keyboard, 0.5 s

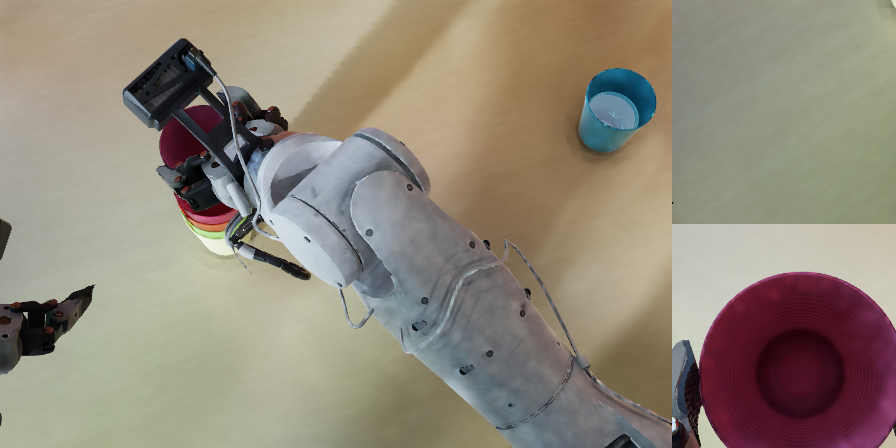R -126 808 386, -57 63 52, 67 -1 74, 83. L -284 863 272, 18 64 74, 97 0 -24, 102. Camera 1037, 0 94 35, 100 0 0

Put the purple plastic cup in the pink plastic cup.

R> f51 x18
